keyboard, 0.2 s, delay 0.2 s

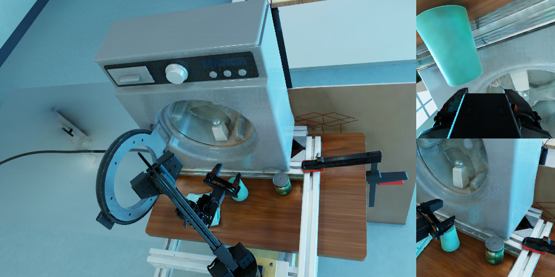R -212 824 522, 46 5 89, -83 -32 45, 48. Camera 927, -25 76 60, 95 31 0

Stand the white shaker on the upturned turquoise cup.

> a4 r11 w10 i7 j19
